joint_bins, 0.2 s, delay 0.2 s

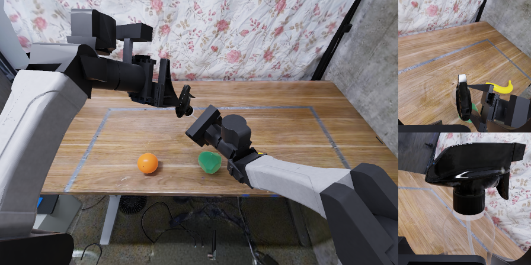R joints 30 105 63 38 -8 -30, 480 26 184, 79 61 -7, 56 -67 49, 56. L joints -7 101 120 -57 32 6, 411 109 331, 59 -61 -52, -59 -77 23, 66. Camera 19 23 632, 68 1 -73, 0 -100 -1

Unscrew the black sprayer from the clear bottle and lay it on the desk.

119 137 125 139 116 111 120 124 133 118 134 125 123 224
